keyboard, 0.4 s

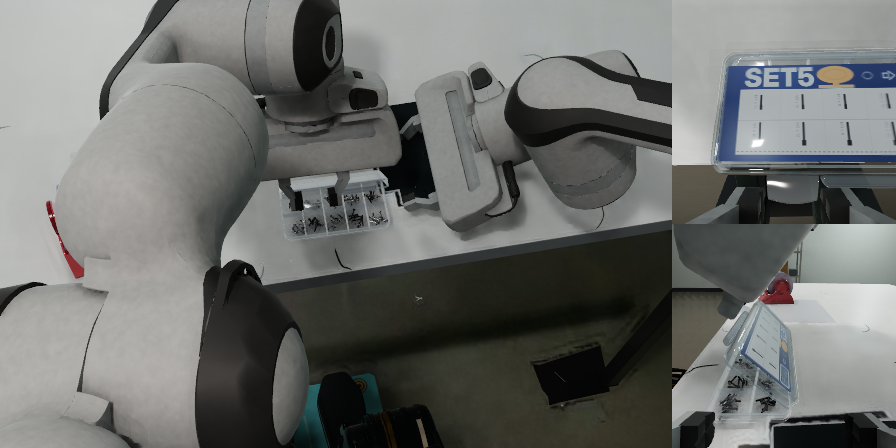R 87 869 559, -86 50 -11, -13 0 99, 77. L -24 829 495, 7 84 -53, 99 0 14, 30. Camera 905, 0 87 49, 100 0 0

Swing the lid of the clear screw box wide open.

R> a20 f2 L> d1 s3 z8
